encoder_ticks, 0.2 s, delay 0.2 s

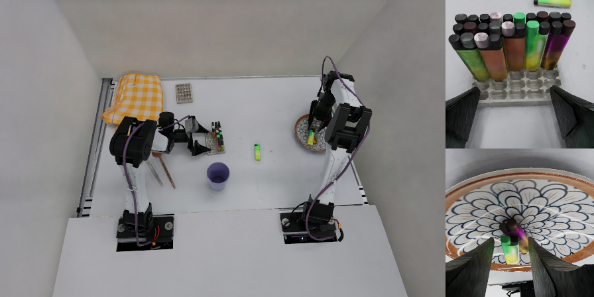R joints -15 136 119 -75 0 6, 405 -410 38, -5 2 -100, -35 -94 0, 40. L joints -12 122 48 45 70 28, 361 74 27, 10 -98 -17, -99 -10 0, 90. Camera -153 38 917, 47 -3 -88, -4 -100 2
1874,3597,3405,1192,2049,2113,40,1912,3435,2599,2559,2849,2364,90

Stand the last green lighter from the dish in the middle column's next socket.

1878,3605,3405,1193,2053,2116,43,1909,3437,2596,2533,2830,2376,90
